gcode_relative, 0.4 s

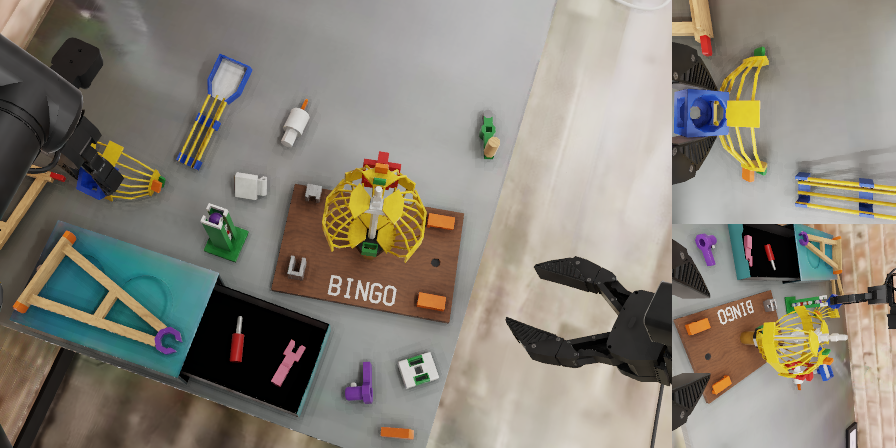R 351 -189 180, 44 69 -57, 84 -54 -1, 72. L 564 388 61, 0 0 -100, -46 -89 0, 40. Camera 154 42 1013, 33 0 -94, -1 -100 0

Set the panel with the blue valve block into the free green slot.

T1 G91 G1 X0.0 Y0.0 Z0.0 A0.0 B0.0 C0.0 S71.7
T2 G91 G1 X0.7 Y-1.4 Z19.6 A-0.1 B-0.1 C0.0 S0.0
